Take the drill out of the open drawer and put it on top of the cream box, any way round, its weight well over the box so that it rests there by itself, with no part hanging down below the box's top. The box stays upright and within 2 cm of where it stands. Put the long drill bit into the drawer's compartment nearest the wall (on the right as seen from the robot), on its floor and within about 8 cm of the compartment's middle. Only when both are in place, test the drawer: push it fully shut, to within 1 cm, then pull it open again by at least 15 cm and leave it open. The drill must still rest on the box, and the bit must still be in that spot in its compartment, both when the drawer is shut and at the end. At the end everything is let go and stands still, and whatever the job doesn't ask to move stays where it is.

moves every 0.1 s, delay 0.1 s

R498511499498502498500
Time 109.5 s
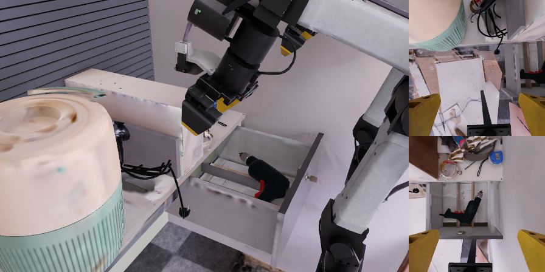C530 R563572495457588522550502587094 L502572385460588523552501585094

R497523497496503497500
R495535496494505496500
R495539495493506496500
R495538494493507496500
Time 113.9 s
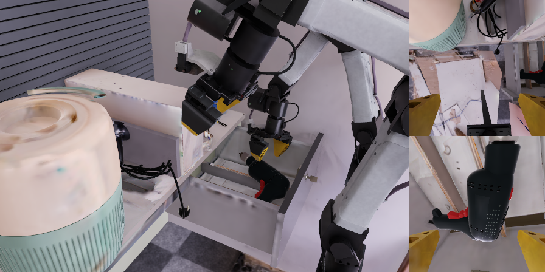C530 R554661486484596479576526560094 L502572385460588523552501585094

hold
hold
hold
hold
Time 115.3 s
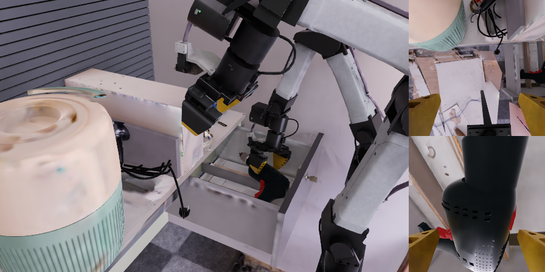C530 R554676486479595476577531556094 L502572385460588523552501585094

R498506497498497504500
R498505497498497504500
R498506498498497504500
R499508497497498504500
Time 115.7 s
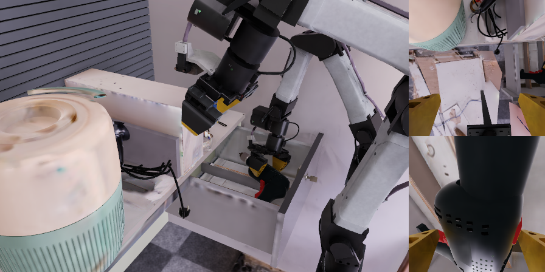C530 R554679486476593473576535555094 L502572385460588523552501585094

R499508497497498504500
R499505497498497503500
R498501498499497502500
R498499499500497502500
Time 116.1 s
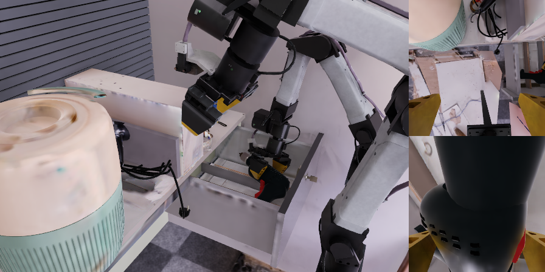C530 R554681485474592471575538554094 L502572385460588523552501585094

R498499500
R498499500
hold
hold
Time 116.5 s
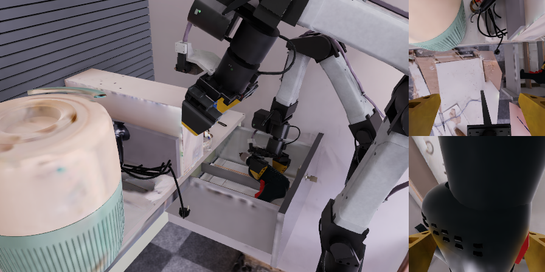C530 R554681485473592470574539554094 L502572385460588523552501585094

hold
hold
hold
R499500501500500500460
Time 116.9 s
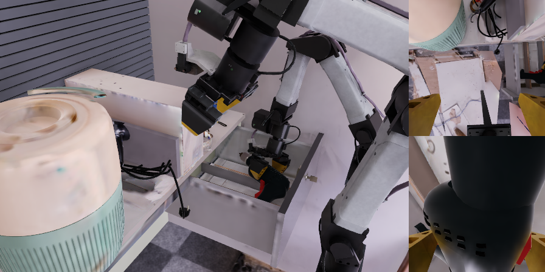C530 R554681485473592470573540555094 L502572385460588523552501585094

R499500501500500500460
R499500501500500500460
R499500501500500500460
R499500501500500500460
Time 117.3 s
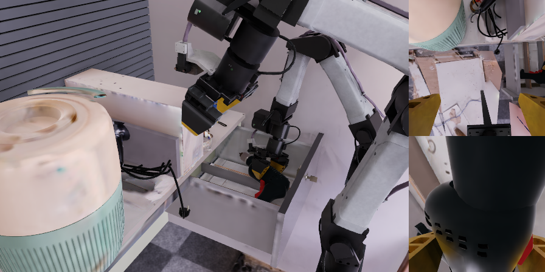C530 R554681485473591470573540555075 L502572385460588523552501585094

R499492503
R498484505499500502490
R495474508500500504490
R493465510500500506490
R487460512500500509490
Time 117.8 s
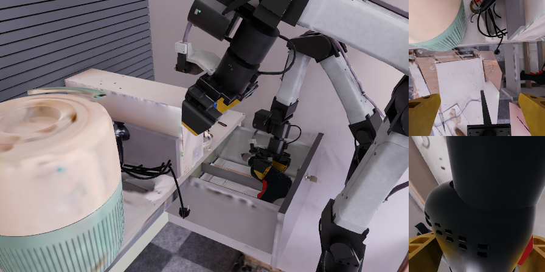C530 R557681485477592468574538555075 L502572385460588523552501585094

R479455515501500513490
R471457515502500516490
R467460513502500517490
R468464511501500516490
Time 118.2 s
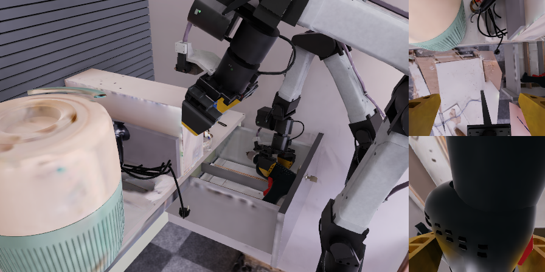C530 R560678486481593468576535555075 L502572385460588523552501585094

R469466509500500516490
R469466509500500516490
R470466509500500515490
R470468509500500515490
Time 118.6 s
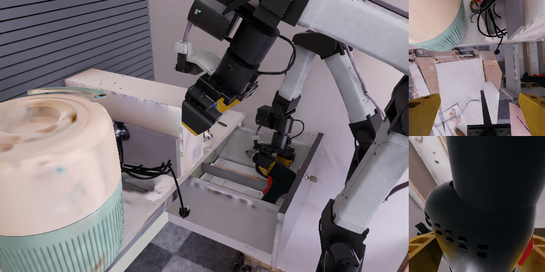C530 R560677486480593469575535556075 L502572385460588523552501585094

R473473507500501514490
R479480503499501511490
R487488499498500508490
R493495497497500504490
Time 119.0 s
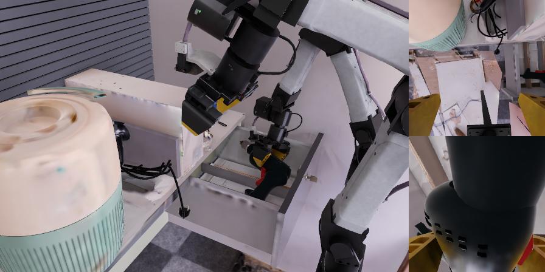C530 R554671489471591470572541556075 L502572385460588523552501585094

R497498498498500502490
R497498500
R498499500
hold
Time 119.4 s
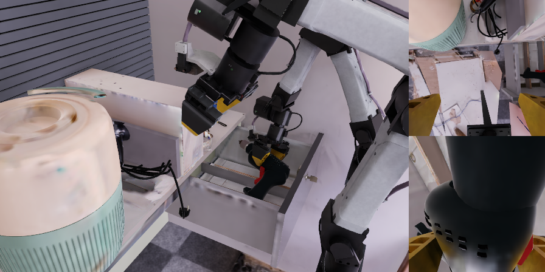C530 R553670488469590469571544555075 L502572385460588523552501585094

hold
R501488502500503501490
R504477503500505500490
R507463503500509501490
R507455504501511501490
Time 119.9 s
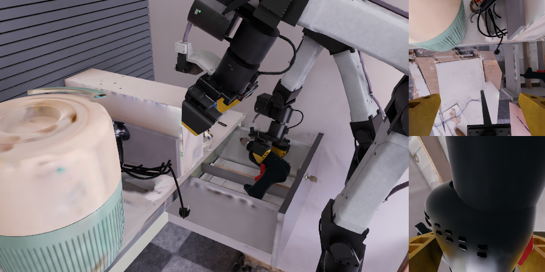C530 R553666488468590469572544554075 L502572385460588523552501585094

R508449501500513500490
R510447497498513499490
R507445495497514498490
R500442498499515500490
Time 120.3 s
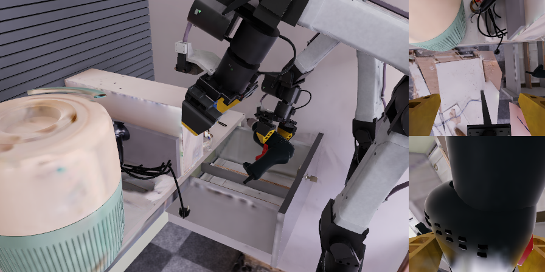C530 R556647488465589473577544546075 L502572385460588523552501585094

R489436501500518502490
R480430502501519504490
R475427501501521505490
R474427497501521505490
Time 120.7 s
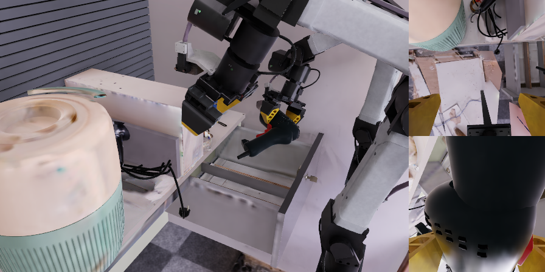C530 R557627486461589476584545531075 L502572385460589523552501585094

R475429495500522504490
R475429496500522504490
R473428497501524504490
R470427498503526505490
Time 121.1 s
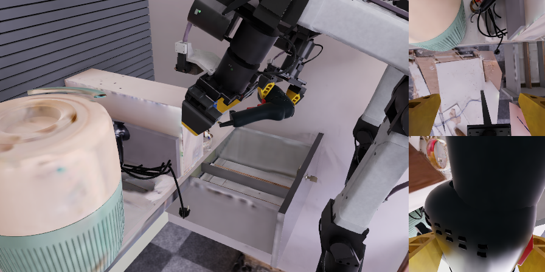C530 R551605480455587481587547514075 L502572385460589523552501585094

R464429496504528506490
R459432493504530506490
R457447493504530505490
R455463496504530504490
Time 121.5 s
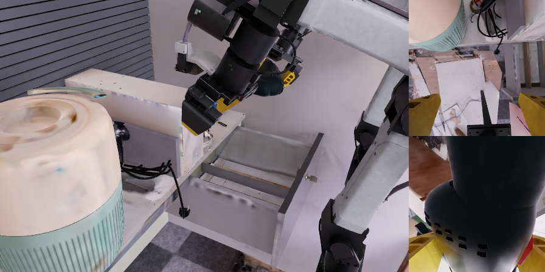C530 R544587474450586488587550498075 L502572385460589523552501585094

R453479502505530502490
R453490506507530500490
R455490510509529502490
R458487513511526505490
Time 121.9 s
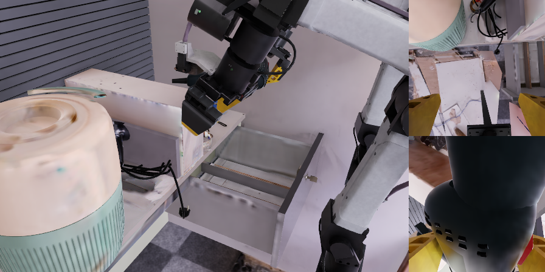C530 R533580464449586493585549481075 L502572385460589523552501585094

R462483516513524507490
R466480519514521508490
R468480521515519509490
R470480521515517509490
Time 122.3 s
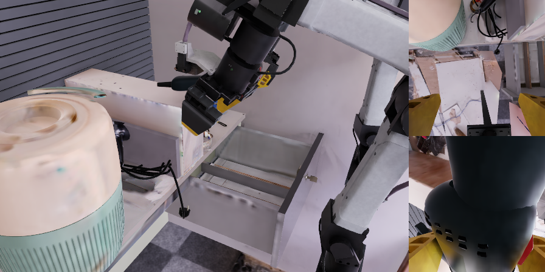C530 R526581459452588498584544468075 L502572385460589523552501585094

R471481522515516508490
R472481522515515508490
R474481522516514508490
R476482521516514508490
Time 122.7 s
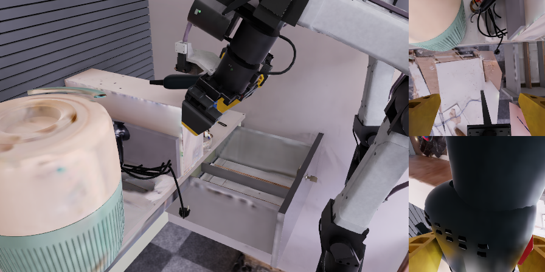C530 R521580458452588501581545462075 L502572385460589523552501585094

R476482521516514508490
R478481523516513508490
R480481525516512508490
R483481527517511508490
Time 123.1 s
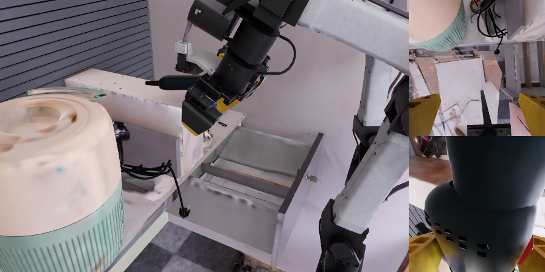C530 R519581456453588502580544460075 L502572385460589523552501585094

R483481527517511508490
R483481527517510508490
R483481526517510508490
R486483526516510508490
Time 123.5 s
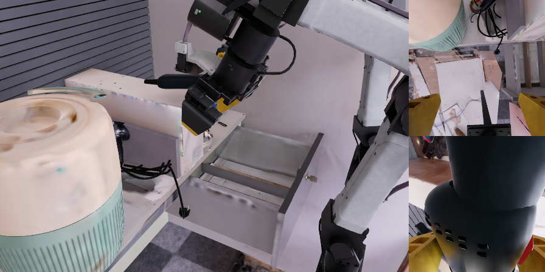C530 R518580456452587503579545459075 L502572385460589523552501585094

R491487524515509506490
R497492523513509503490
R501496522512508500490
R501497520510507500490
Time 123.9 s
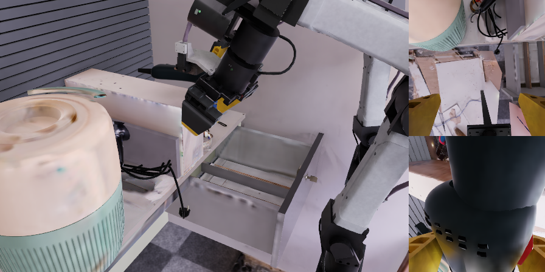C530 R515577458447584509575552460075 L502572385460589523552501585094

R501497517509506500490
R501498514507505500490
R501498511506504500490
R501499508504503500490
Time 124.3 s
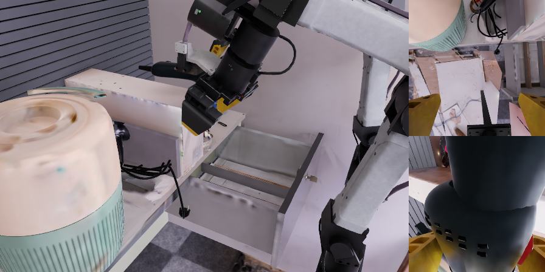C530 R515577461447584514574554460075 L502572385460589523552501585094

R501499506503502500490
R500499503
hold
hold
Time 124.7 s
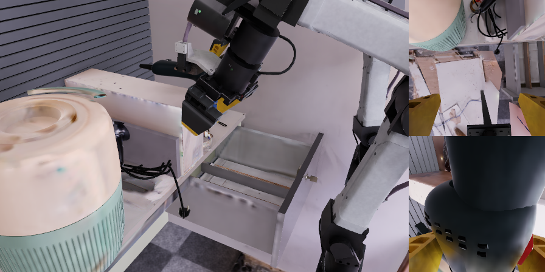C530 R515576462448583519573555460075 L502572385460589523552501585094

hold
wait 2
R491501501500501501490
R481501502501502502490
R468500503502504502490
